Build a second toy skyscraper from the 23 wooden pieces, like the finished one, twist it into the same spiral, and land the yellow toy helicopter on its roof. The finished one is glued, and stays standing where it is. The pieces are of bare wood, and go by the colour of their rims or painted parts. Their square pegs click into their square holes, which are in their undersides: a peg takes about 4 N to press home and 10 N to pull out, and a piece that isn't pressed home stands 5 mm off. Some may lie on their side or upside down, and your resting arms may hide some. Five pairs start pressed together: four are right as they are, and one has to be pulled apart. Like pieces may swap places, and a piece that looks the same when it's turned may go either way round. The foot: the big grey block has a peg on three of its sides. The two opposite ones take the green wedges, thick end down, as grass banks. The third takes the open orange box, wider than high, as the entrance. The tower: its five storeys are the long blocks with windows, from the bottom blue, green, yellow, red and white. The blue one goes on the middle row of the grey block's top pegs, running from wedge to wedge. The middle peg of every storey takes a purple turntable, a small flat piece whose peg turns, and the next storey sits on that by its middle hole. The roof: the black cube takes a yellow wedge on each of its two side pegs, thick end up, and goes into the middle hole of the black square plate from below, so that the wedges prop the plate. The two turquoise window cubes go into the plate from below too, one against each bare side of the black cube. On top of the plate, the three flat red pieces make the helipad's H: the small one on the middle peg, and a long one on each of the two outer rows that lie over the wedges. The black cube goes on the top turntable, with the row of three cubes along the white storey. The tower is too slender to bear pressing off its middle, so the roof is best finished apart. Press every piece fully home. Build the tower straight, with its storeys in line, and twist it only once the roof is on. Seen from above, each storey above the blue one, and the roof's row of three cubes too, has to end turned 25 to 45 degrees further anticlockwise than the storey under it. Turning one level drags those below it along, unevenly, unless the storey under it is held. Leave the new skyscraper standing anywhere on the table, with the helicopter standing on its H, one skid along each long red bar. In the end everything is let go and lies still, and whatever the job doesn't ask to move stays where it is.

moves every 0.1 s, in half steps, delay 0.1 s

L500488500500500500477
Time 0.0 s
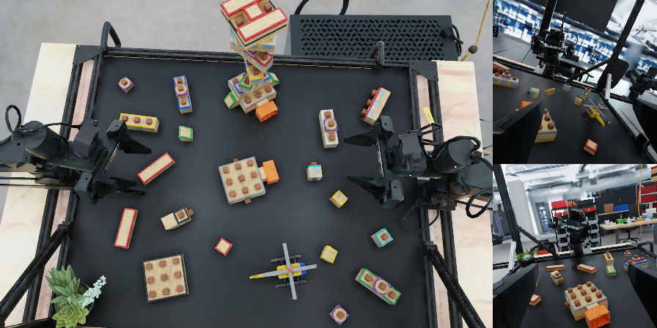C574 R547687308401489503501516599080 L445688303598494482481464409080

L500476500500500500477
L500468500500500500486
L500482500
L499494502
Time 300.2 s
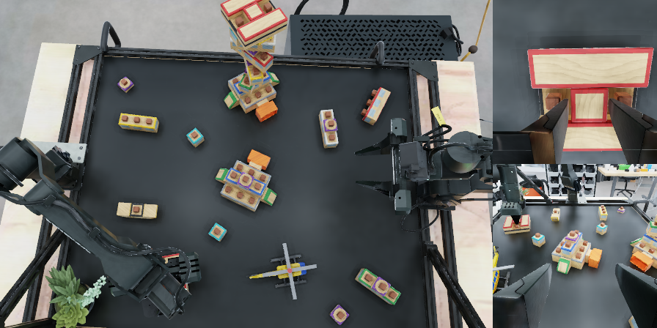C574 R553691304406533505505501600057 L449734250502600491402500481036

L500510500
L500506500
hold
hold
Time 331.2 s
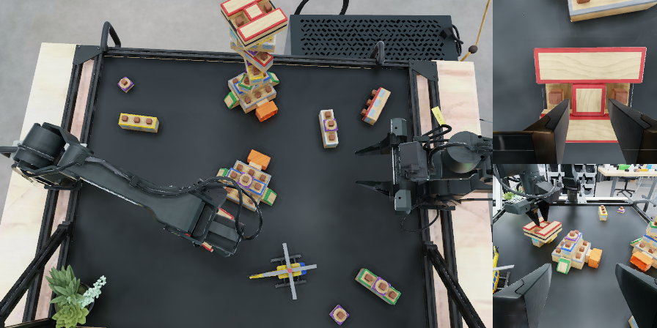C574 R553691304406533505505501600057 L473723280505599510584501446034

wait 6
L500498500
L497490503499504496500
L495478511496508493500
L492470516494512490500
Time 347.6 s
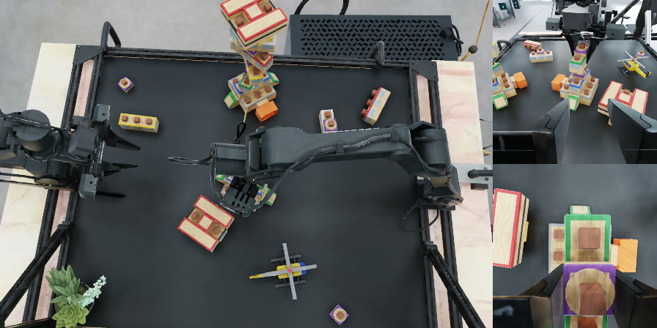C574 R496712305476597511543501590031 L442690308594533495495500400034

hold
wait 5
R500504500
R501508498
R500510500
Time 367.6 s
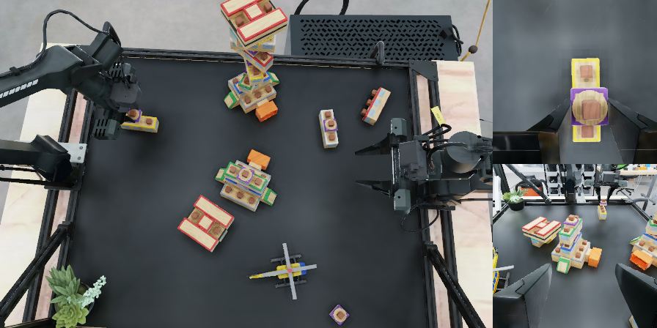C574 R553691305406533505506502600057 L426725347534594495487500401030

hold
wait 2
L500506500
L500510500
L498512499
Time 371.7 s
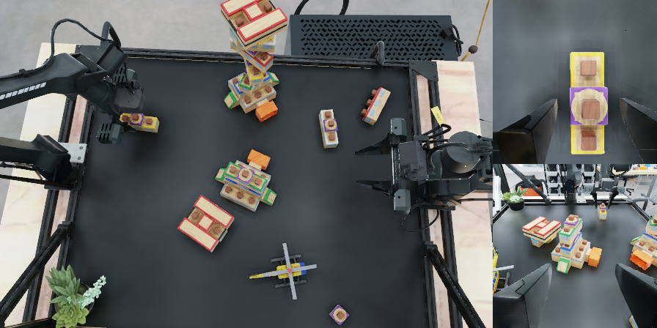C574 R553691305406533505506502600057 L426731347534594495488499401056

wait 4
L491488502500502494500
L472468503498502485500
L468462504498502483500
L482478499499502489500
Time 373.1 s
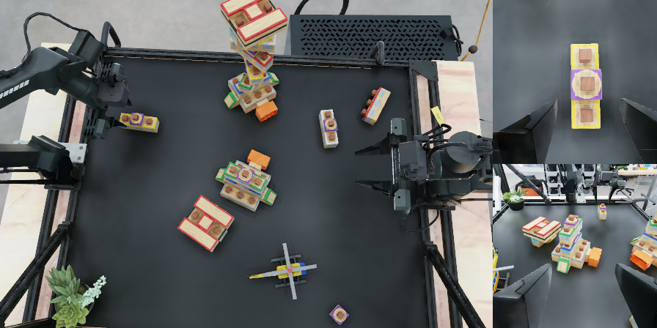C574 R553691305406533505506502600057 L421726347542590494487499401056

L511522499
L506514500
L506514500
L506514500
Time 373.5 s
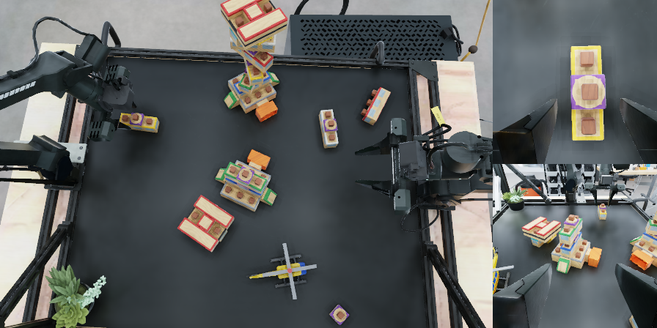C574 R553691305406533505506502600057 L423729347542590494487500401056

L507516498
L507514498
L507514498
L504512499
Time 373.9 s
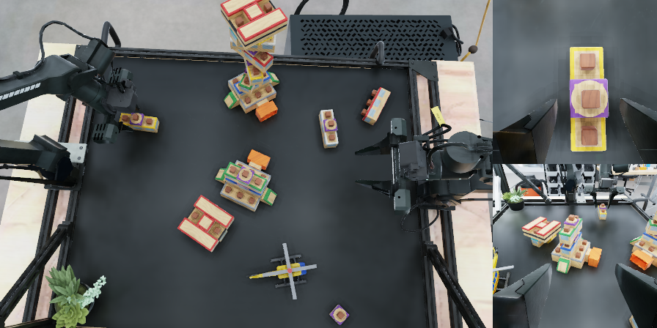C574 R553691305406533505506502600057 L425732347542590494487500401056

L502510501
L504510499
L502512499
L504510499
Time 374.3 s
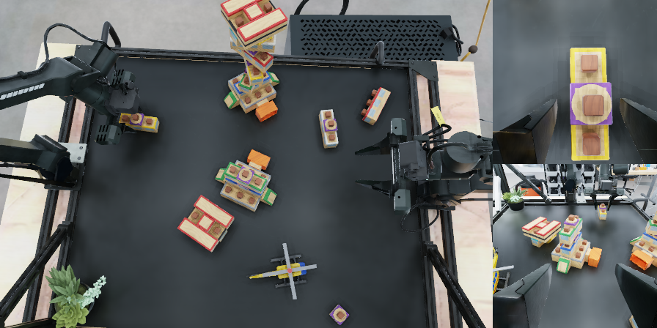C574 R553691305406533505506502600057 L425734347542590494487500401056

L504508499
L504510499
L504510499
L502510499
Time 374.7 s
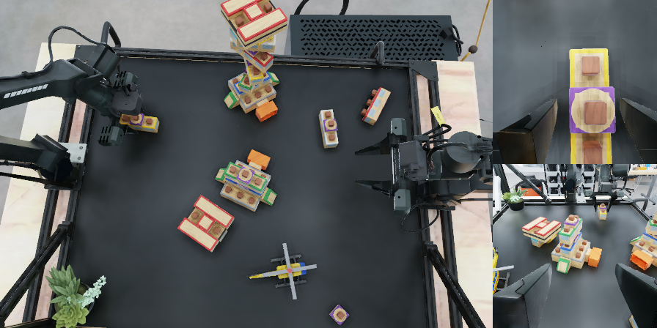C574 R553691305406533505506502600057 L426736347542590494487500401056

L502510499
L504510499
L504506501
hold
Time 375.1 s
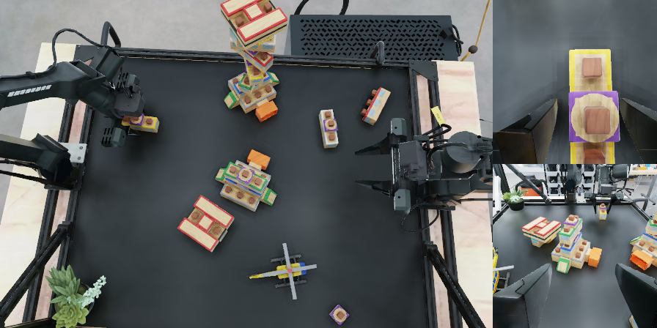C574 R553691305406533505506502600057 L427738347542590494487500401056

hold
hold
hold
L498502499500500500460
L500500500502500501460
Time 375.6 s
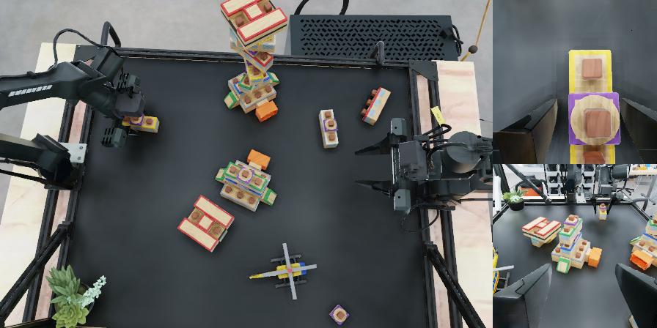C574 R553691305406533505506502600057 L427738347542590494487499401051

L500500500502500501460
L500500500500500500469
L501500498498500499469
L502498501500500500469
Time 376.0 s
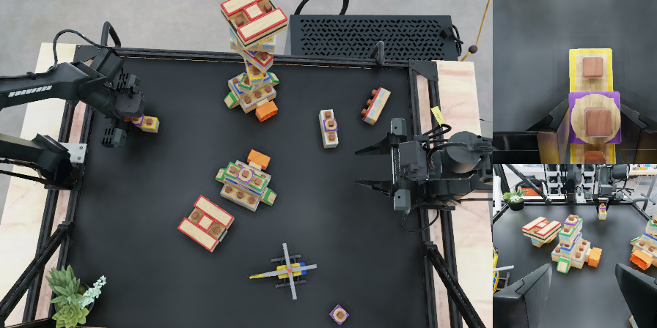C574 R553691305406533505506502600057 L427738347542591494487500401031

hold
hold
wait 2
L500488500
L498478499
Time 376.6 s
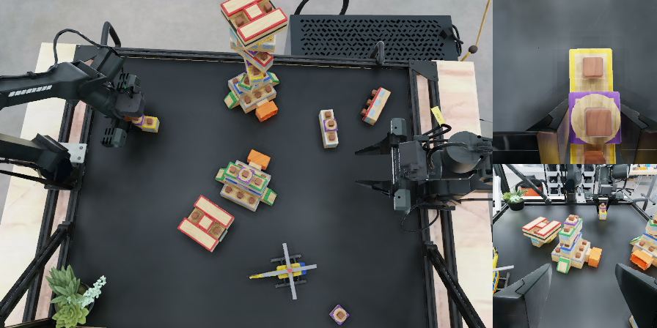C574 R553691305406533505506502600057 L427738347542591494487500401031

L500470500
L500470500
L500470500
L500482500
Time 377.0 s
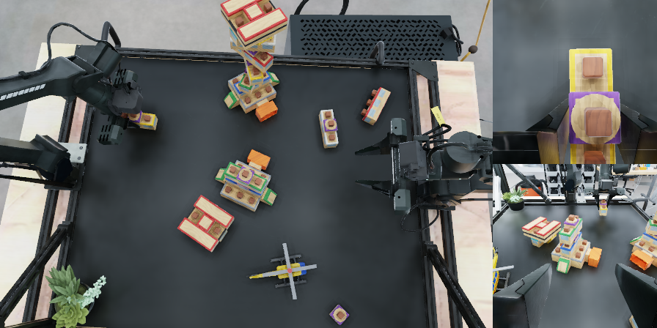C574 R553691305406533505506502600057 L427732347542591494487500401031

L500482500
L500474500
L500470500
L502470501
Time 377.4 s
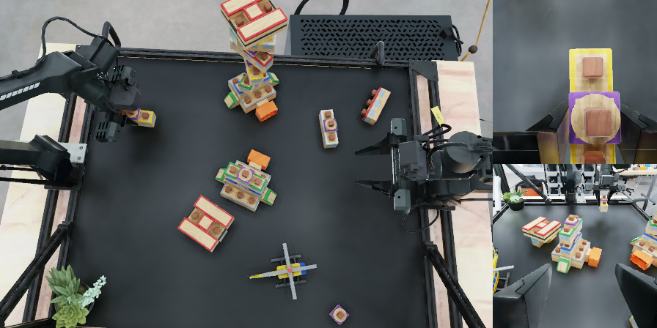C574 R553691305406533505506502600057 L427728347542591494487500401031

L500470500
L500482500
L500494500
hold
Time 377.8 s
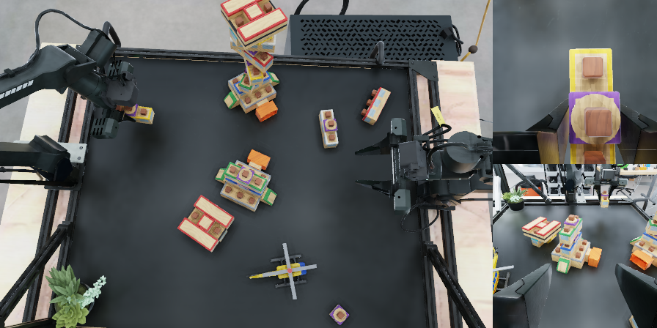C574 R553691305406533505506502600057 L427723347542591494487500401031

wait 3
L504498501
L521486506500504500490
L546474506499508502490
L573464507501510502490
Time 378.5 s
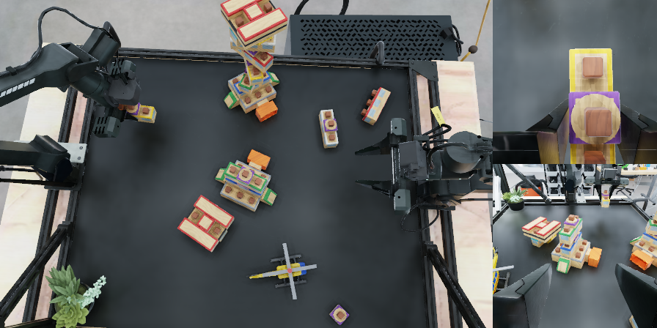C574 R553691305406533505506502600057 L430721347541591494485500401031

L593456499499512502490
L613450488500514500490
L630448470500514500490
L641452450500516500490
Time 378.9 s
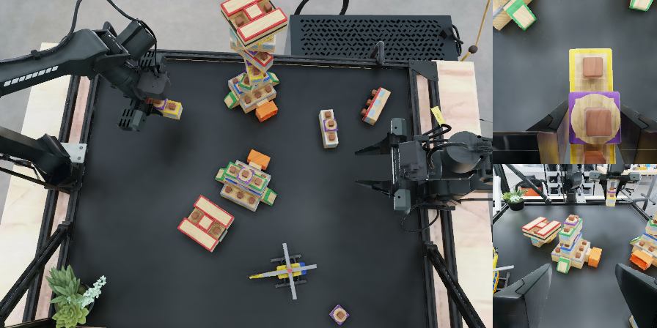C574 R553691305406533505506502600057 L450713346540591490477500403031

L644454430500516500490
L642458407501516498490
L632464390501514498490
L613472383499514498490
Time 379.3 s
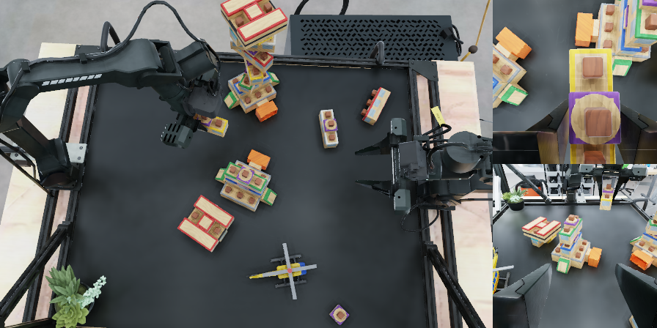C574 R553691305406533505506502600057 L478704331538591486466500406031

L592478383499512498490
L569484394499510498490
L549488416499508498490
L528494447
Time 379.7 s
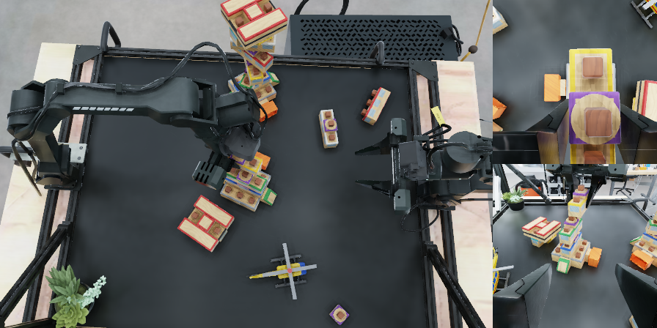C574 R553691305406533505506502600057 L496701309539591483459500409031

L511498480
hold
hold
hold
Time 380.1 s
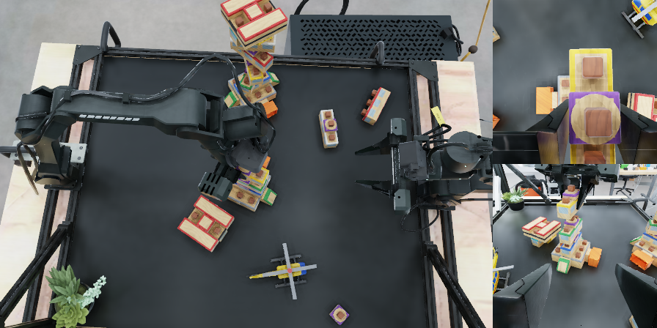C574 R553691305406533505506502600057 L498700305539590482458500409031

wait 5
L498504499
L499506498
L499512498
L500510500
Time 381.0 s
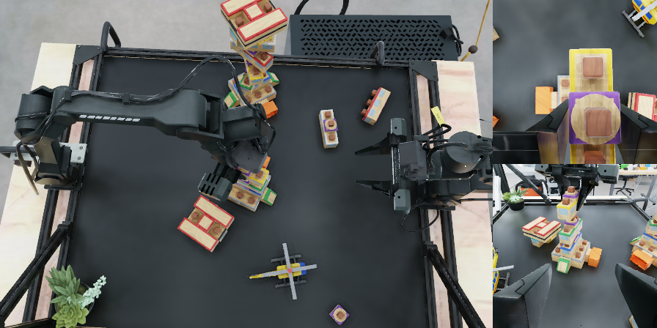C574 R553691305406533505506502600057 L498701305539590482458500409031

L498510501
L498512499
L498506499
L500504500
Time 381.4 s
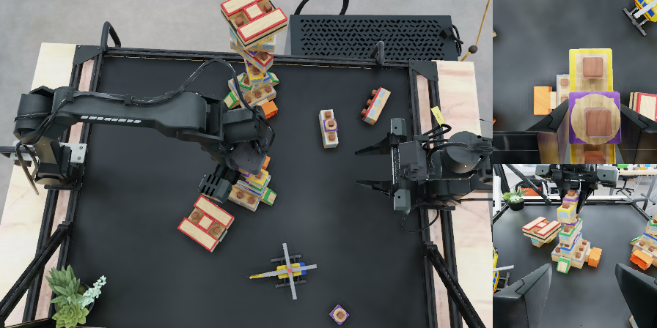C574 R553691305406533505506502600057 L498703304539590482458500409031

L500506500
L498508499
L498506499
L498506501
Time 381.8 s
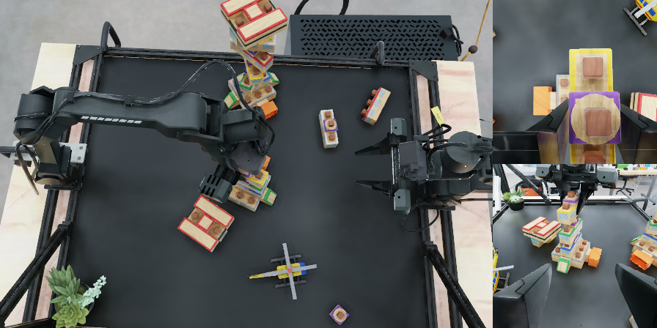C574 R553691305406533505506502600057 L498704304539590482458500409031

L500506500
L500508500
L500510500
L500506500
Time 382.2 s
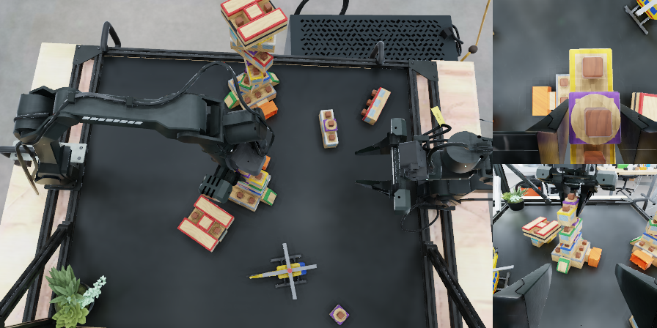C574 R553691305406533505506502600057 L498705304539590482458500409031

hold
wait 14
L500506500
L500506500
L500506500
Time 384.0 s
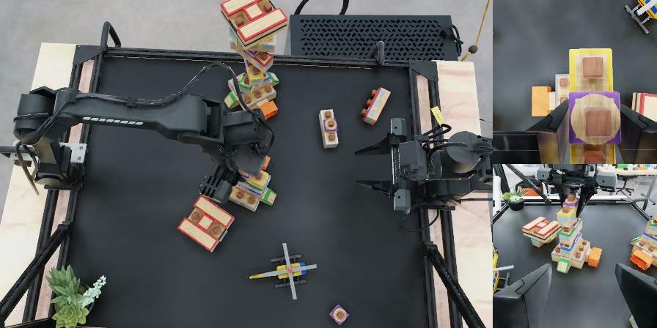C574 R553691305406533505506502600057 L498706304539590482458500409031

L501508498
L501506498
hold
hold
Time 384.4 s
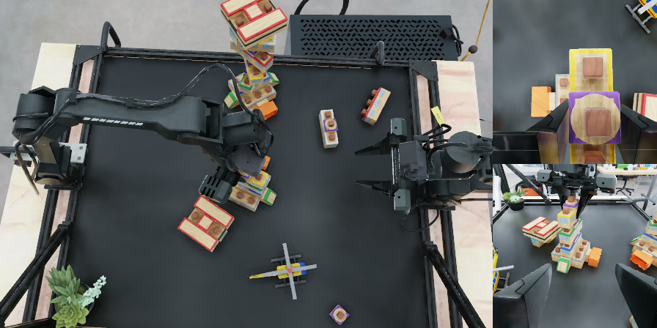C574 R553691305406533505506502600057 L498706304539590482458501409031

L500500500
L501494498
L501496498
hold
hold
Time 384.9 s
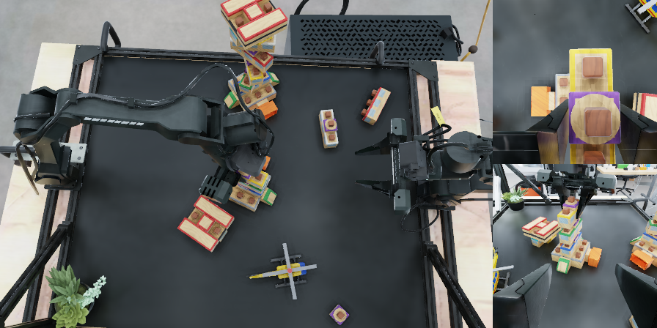C574 R553691305406533505506502600057 L498706304539590482458500409031

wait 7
L499500502500500500527
L500500500500502500527
L500500500500500500523
L502500501500500500506
hold
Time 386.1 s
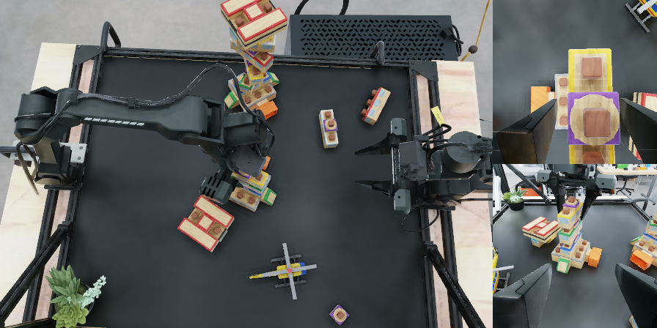C574 R553691305406533505506502600057 L498707304539591482457500410056

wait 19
R499502502498502499500
R496508514493510494500
R494520530484520483500
R496528547475532477500
R497534559468544473500
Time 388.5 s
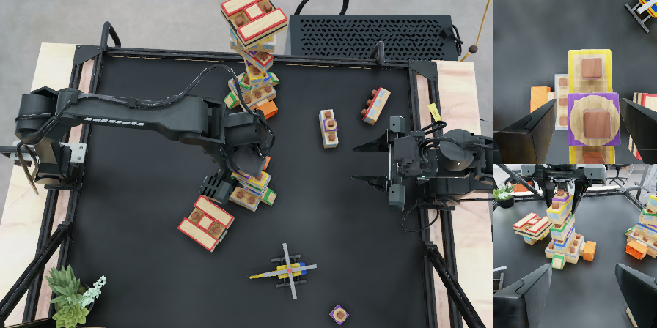C574 R553693309409540512516508598057 L498707304538591482457500410056

R500544570462554470500
R508548581459562469500
R517554585457570468500
R525558587456578470500
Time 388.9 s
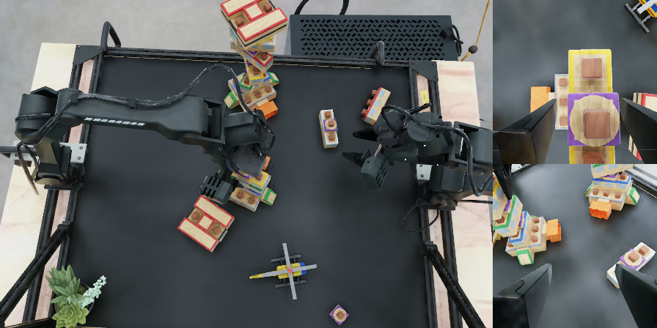C574 R554702322428563530555525580057 L498707304538591482457500410056

R533560587456582472500
R544562586458584472500
R552562580461584473500
R556560570467582475500
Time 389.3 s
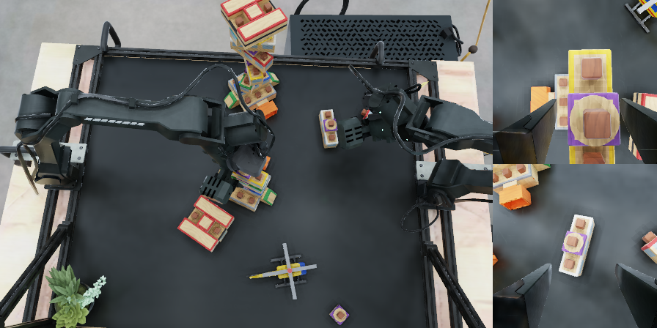C574 R561715339465586538593525528057 L498707304538591482457500410056

R559558561471578476500
R559552551474572479500
R553544541480562482500
R546536531486550484500
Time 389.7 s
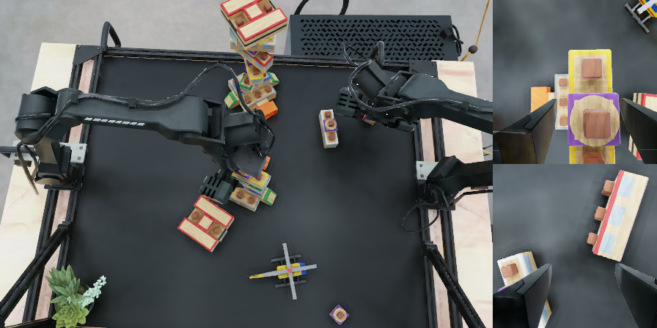C574 R573725350499595530596510473057 L498707304538591482457500410056

R536528522489538487500
R522516512494522492500
R509508504497510497500
hold
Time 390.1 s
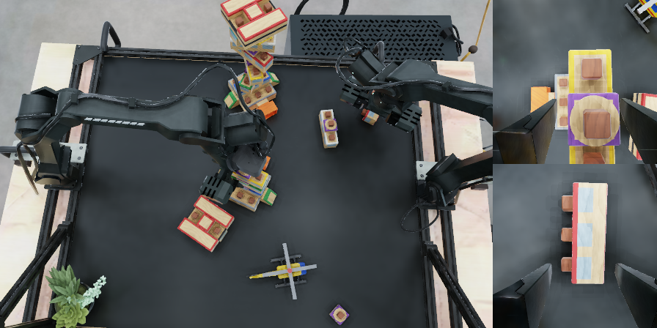C574 R579730354512596523588500452057 L498707304538591482457500410056

hold
hold
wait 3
R500506500500500500512
R502510501500500500512
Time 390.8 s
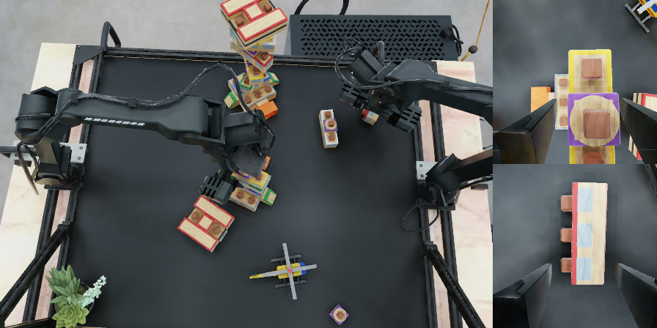C574 R579730354513597523588500452059 L498707304538591482457500410056

R499508502500500500508
R499508502
R500510500
R500510500
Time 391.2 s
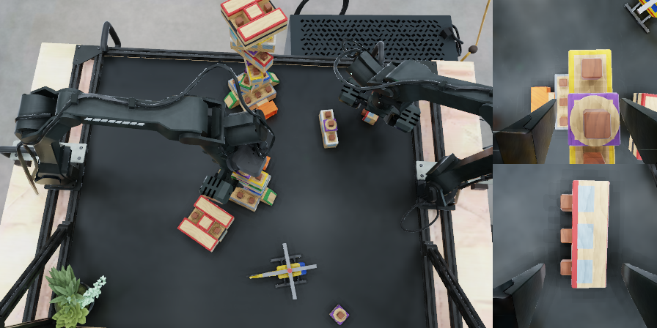C574 R579732354513597523587500451069 L498707304538591482457500410056

R500510500
R500510500
R500510500
R500510500
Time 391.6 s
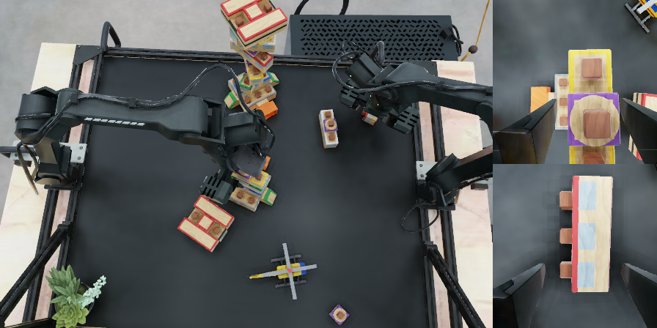C574 R579734354513597523587500451069 L498707304538591482457500410056

R498510499
R500510500
R502510501
R500510500
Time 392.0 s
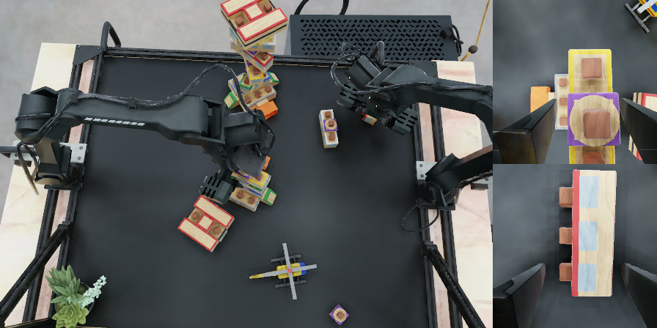C574 R579736354513597523587500451069 L498707304538591482457500410056

R501508498
hold
hold
hold
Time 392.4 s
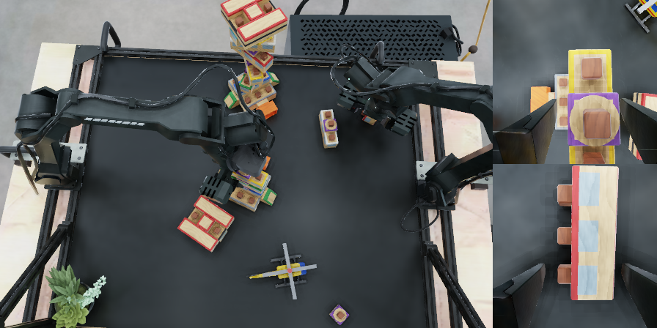C574 R579737354513597523587500451069 L498707304538591482457500410056

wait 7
R498500499500500500460
R498500501502500501460
R499500502500502500460
R500500500500500500460
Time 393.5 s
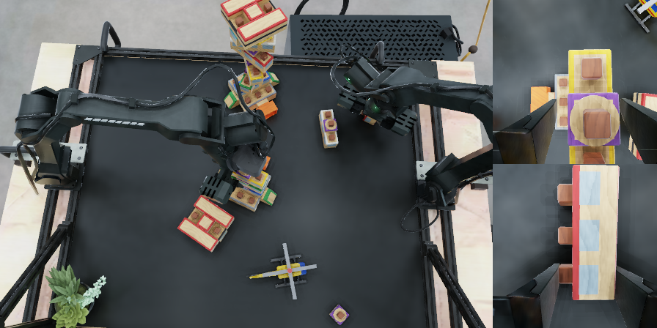C574 R579737354513596523588500452043 L498707304538591482457500410056

R498498499500500500460
R500500500500500500460
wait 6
R499488498
R498478493
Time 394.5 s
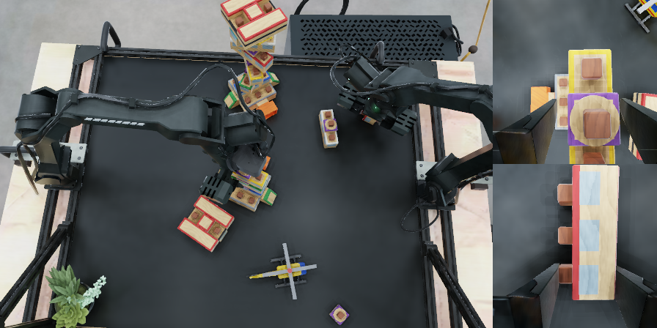C574 R578737354512597523587500452043 L498707304538591482457500410056

R496470493
R498470493
R496470493
R498484493
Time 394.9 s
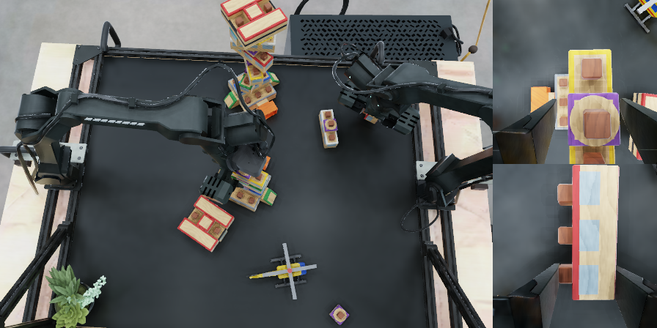C574 R578731352512597523588500452043 L498707304538591482457500410056

R497482495
R497476495
R498472493
R495472495
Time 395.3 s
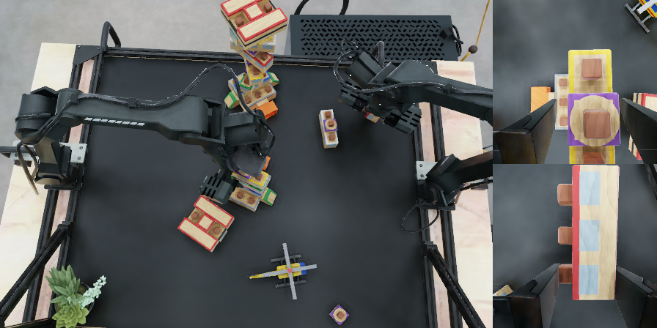C574 R577727351512597523588500452043 L498707304538591482457500410056

R495472495
R499482496
R501494498
hold
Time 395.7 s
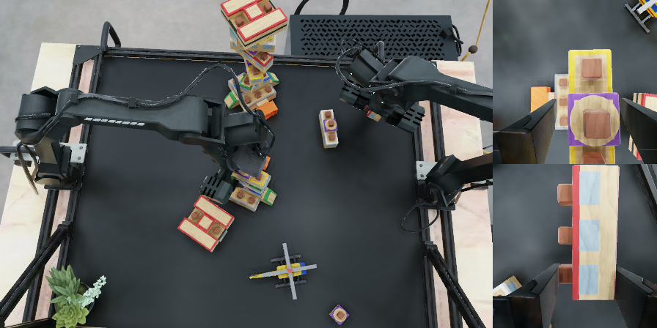C574 R577723350513597523588500452043 L498707304538591482457500410056

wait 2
R490498497501498502490
R465492491503486511490
R431484478509470523490
R400474457512456534490
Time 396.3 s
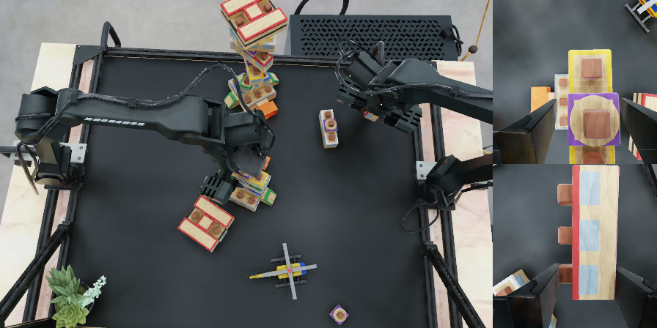C574 R572722349506596526590506457043 L498707304538591482457500410056

R378462435514442543490
R369448408512432549490
R368432379511424554490
R381420353510420556490
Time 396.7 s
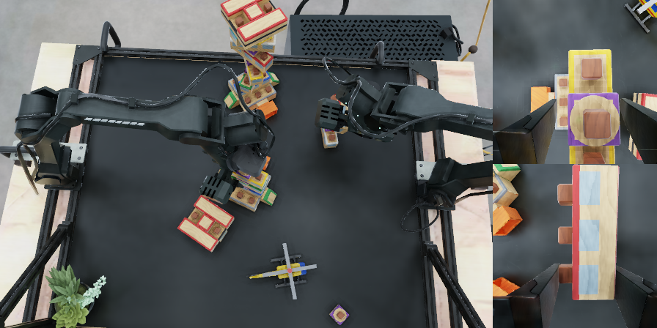C574 R548714335465590527593537497043 L498707304538591482457500410056

R403410332507418560490
R434404324505418559490
R464402327502424554490
R492408341501432550490
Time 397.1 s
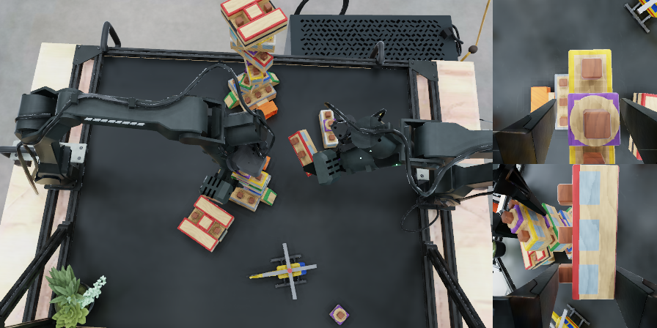C574 R531697302425566498559568544043 L498707304538591482457500410056

R510422366499442543490
R517442401498456532490
R515464442499474518490
R508486477500490506490
